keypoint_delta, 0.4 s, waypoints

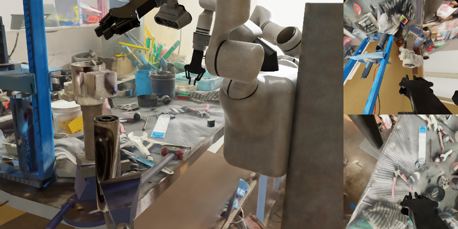R 87 312 1469, -18 98 1, -98 -18 4, 17. L -138 55 757, -66 49 -57, 70 15 -70, 23. Camera 429, 0 30 96, 100 0 0

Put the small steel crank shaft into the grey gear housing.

R500500501505500498496499499 L516478515502503500496501506
